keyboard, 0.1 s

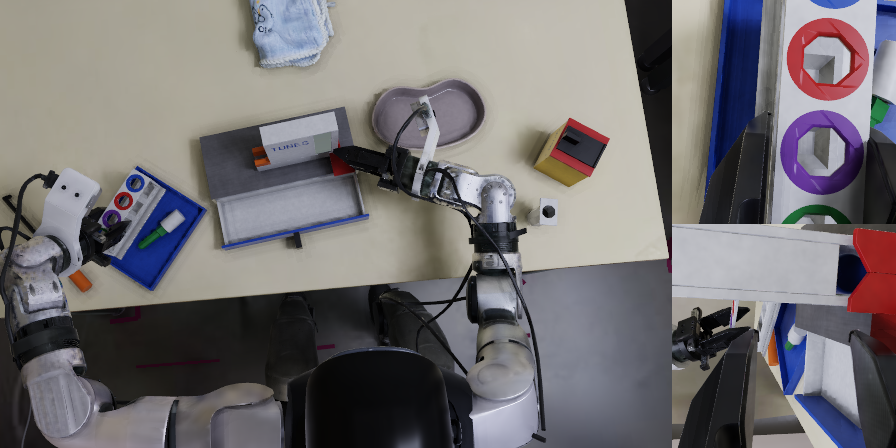R 11 823 223, -93 18 31, 22 97 10, 34. L -316 843 137, 31 82 48, 86 -3 -51, 30. Camera 921, 0 99 15, 100 0 0

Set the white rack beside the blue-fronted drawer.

L> r1 x30
